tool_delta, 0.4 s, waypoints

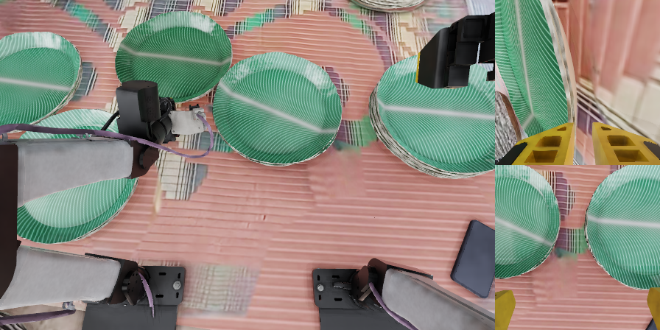R 273 250 217, 1 88 48, 100 -1 -1, 94. L -201 517 337, -3 63 78, 1 78 -63, 12. Camera 557, -2 94 35, 100 2 0

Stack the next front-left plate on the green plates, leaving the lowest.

R500500500500500500501 L500495501501500499501
